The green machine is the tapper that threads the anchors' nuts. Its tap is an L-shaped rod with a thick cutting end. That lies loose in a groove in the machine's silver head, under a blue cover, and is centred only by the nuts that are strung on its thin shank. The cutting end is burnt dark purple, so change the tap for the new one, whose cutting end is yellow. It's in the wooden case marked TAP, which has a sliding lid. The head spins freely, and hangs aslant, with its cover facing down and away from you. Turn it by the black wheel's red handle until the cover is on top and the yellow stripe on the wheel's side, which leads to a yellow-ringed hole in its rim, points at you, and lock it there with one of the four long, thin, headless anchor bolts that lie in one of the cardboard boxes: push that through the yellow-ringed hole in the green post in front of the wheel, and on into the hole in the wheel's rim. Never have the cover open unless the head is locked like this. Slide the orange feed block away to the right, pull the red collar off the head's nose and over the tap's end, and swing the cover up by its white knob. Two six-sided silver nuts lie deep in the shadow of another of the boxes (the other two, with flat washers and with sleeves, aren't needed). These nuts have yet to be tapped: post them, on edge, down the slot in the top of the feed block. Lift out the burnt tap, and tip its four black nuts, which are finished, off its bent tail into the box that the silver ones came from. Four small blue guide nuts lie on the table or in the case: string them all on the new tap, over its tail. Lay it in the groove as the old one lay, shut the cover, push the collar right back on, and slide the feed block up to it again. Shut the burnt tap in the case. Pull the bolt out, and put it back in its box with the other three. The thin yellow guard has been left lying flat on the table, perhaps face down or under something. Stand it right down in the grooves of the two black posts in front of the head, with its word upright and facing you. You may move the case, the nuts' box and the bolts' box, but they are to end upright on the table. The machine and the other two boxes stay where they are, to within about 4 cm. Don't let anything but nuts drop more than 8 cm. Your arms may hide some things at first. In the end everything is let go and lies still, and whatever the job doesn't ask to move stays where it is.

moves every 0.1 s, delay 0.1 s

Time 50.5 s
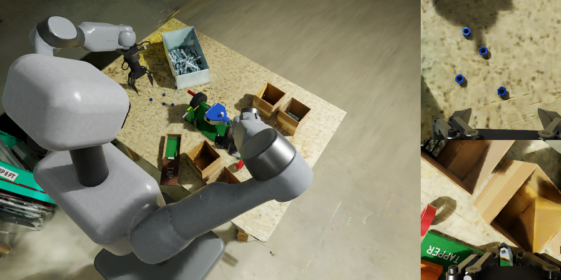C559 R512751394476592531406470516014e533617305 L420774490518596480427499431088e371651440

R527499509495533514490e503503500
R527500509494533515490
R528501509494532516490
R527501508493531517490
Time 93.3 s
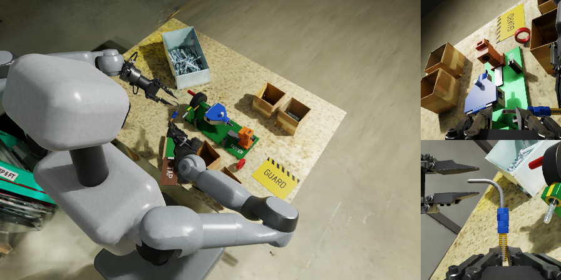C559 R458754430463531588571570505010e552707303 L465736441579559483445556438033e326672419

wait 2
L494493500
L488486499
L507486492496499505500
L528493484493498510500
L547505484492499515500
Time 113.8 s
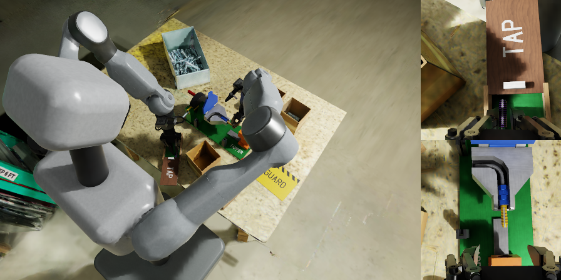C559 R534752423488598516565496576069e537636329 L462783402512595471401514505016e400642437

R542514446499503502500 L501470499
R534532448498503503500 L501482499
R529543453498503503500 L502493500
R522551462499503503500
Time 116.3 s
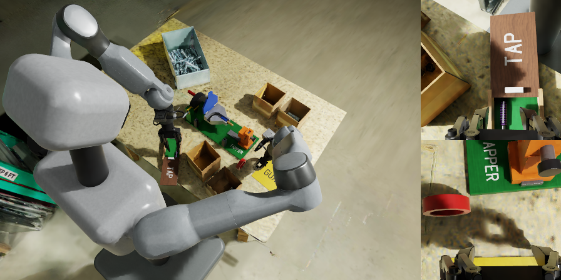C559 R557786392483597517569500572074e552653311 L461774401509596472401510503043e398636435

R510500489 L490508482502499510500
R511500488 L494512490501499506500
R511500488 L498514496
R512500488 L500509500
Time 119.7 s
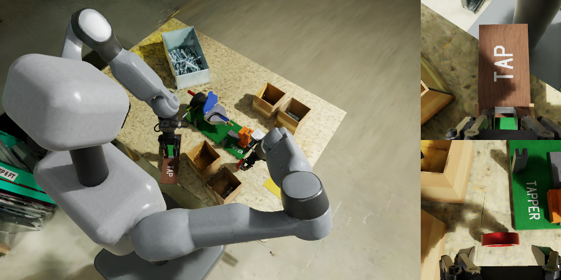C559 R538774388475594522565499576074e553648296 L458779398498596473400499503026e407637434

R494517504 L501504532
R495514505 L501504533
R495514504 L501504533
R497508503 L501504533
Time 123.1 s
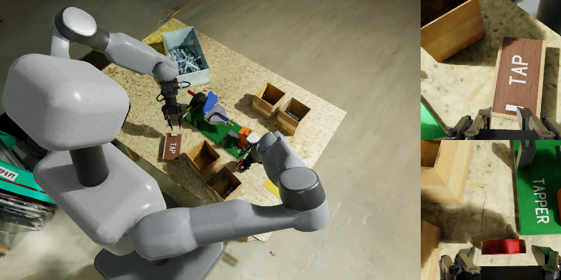C559 R536781390475594522565500576074e554652301 L464767428512591459402505483035e392641438

L531471537478474489500e476535512
L533470541477474488500e480540512
L536469547477475487500
L538468550477477487500
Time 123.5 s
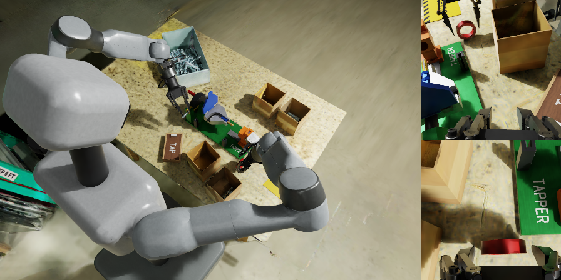C559 R536781390475594522565500576074e554652301 L477754441543569442416507446035e384654442

L536471548479481488500
L532476544481483488500
L529489523488489492500e510532503
L522501506495495496500e508521501
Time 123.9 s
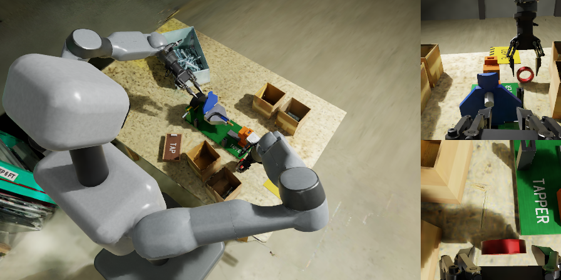C559 R536781390475594522565500576074e554652301 L491743458568542440434500425035e387669445

L520503492498499498500
L517504489
L509502492
L503500495
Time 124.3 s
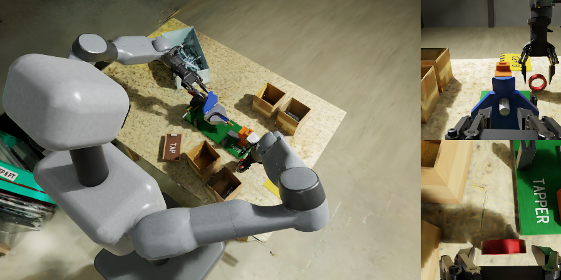C559 R536781390475594522565500576074e554652301 L498745456571538441436499423035e390673445

hold
hold
L500499500500500499474
L500499500500500499474
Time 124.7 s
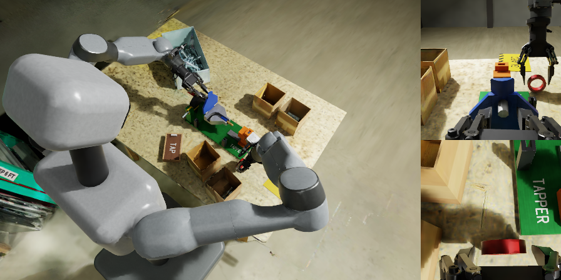C559 R536781390475594522565500576074e554652301 L499745456570538440436499424031e390673445

L500499500500500500481
hold
hold
hold
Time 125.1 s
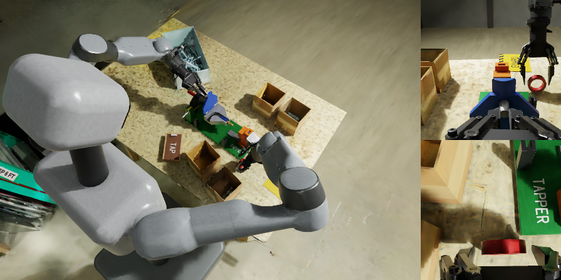C559 R536781390475594522565500576074e554652301 L499745456571538440436499423013e391672445

L500499500500500500505
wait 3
L507498494504500504500
L514496489507500509500
L520498482510500512500
L523502478511501513500
L523508476512501514500
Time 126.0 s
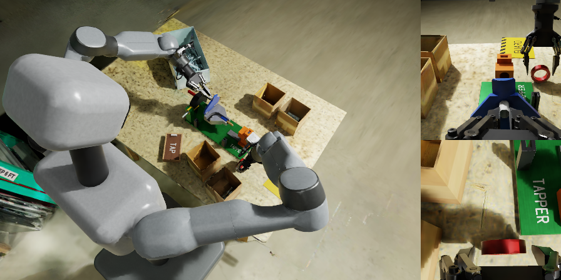C559 R536781390475594522565500576074e554652301 L504745452565554446437499423014e393664444

L521512478512501514500
L518517481512501514500
L516521484512501514500
L512523488511501513500
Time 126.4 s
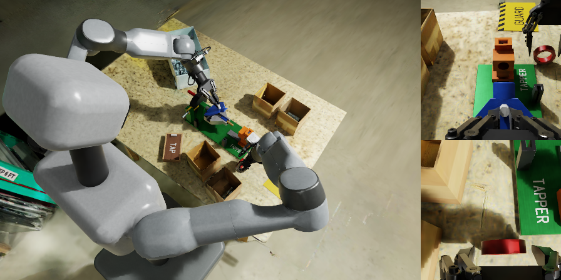C559 R536781390475594522565500576074e554652301 L513750444551574457436499423013e404653440

L509522492510500512500
L506519496508500509500
L504515497506501507500e515503496
L502508499503500504500e505505500
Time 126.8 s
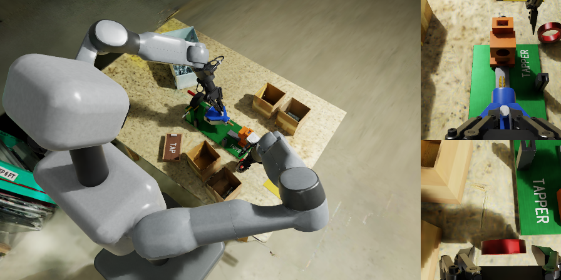C559 R536781390475594522565500576074e554652301 L516758441539586467436499423013e415650437

L501504500
L501504500
L501504500
L501503500
L500504500
L500504500
L501503500
L501503500
L500503500
L500503500
L501503500
L501503500
R500500500500500500460 L500502500500500500528
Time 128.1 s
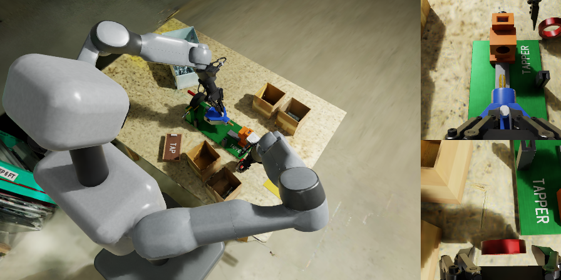C559 R536781390475594522565500576074e554652301 L516758441537588468436499423013e416651437

R500500500500500500460 L500500500500500500527
R500500500500500500460 L500499500500500500521
R500500500500500500460 L500498500500500500506
R500500500500500500460 L496487504
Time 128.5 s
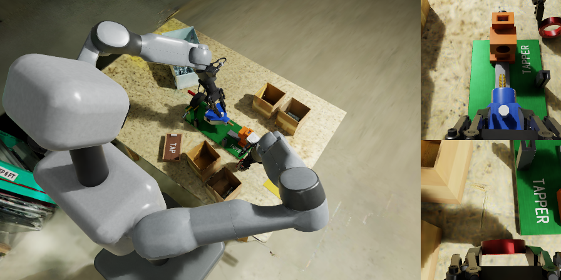C559 R536781390475594522565500576055e554652301 L516759441537588468436499423038e415651437

R500500500500500500460 L491476507
R500492500 L471469510499496496500
R500483500 L453471508497492493500
R500469502 L436477504495489491500e406492508
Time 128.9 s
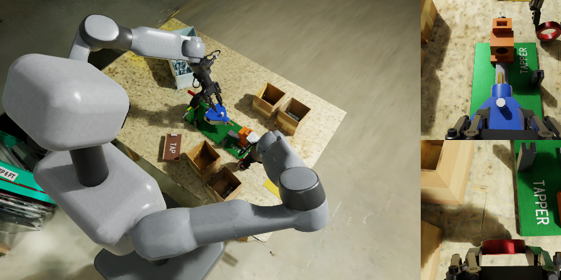C559 R535780390474594522565500576055e554650300 L509750444541586469439501421039e404646437

R498461504 L434481496494489491500e400502501
R488461516501499500490 L432481494493489490500
R479467525 L433480494494489489500
R470478534 L433482496494488489500
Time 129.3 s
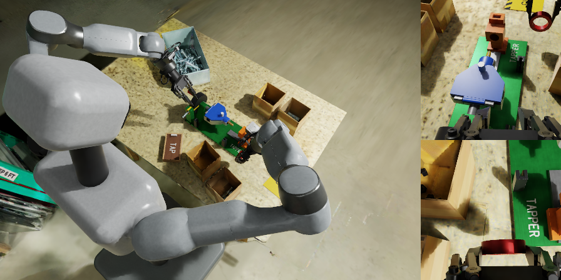C559 R532766393474594522565500576055e552645299 L482741446558576472454502411039e365648436

R466486539 L434482495494488489500
R479494545 L440482496494489490500
R494499548 L447482496495490491500
R509503545 L462484498496493492500
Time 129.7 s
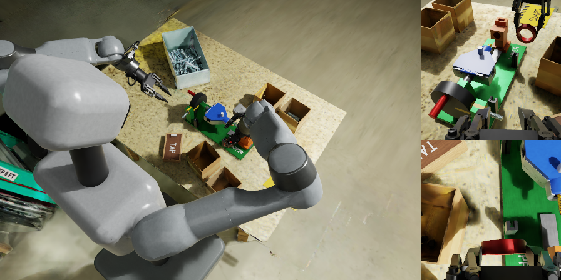C559 R522761409474594522564500577055e548643312 L455735446572566478470500405039e329666420

R515505541 L476487498497495493500
R521508534 L489491500499497496500
R522510530 L498494500
R515515520 L501497499e500495501
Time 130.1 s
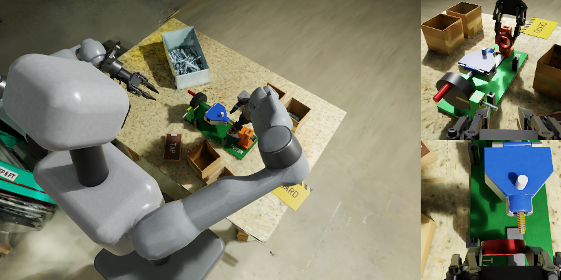C559 R529762424474594522564500577055e545647326 L445732446578560481477499403039e317689407

R506518512 Le500494501
R500513504
R500505501
hold
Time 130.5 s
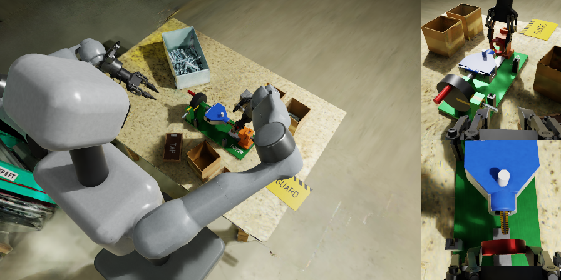C559 R531767429474594522564500577055e544651331 L446731446578560481477499403039e317688407

hold
hold
hold
hold
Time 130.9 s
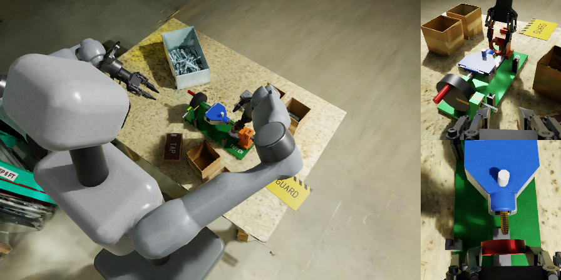C559 R531767429474594522564500577055e544651331 L446731446578560481477499403039e317688407

R494500507
R486500513
R482500515
R484501512
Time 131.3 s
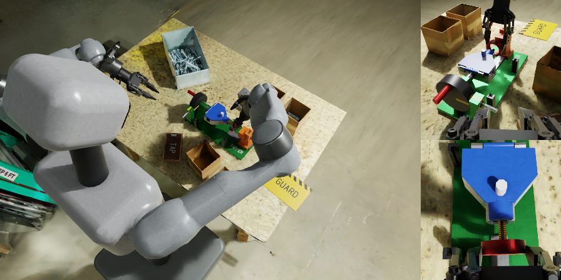C559 R528767432474594522564500577055e543652333 L446731446578560481477499403039e317687407

R488501510
R489501508
R489501508
R489501508
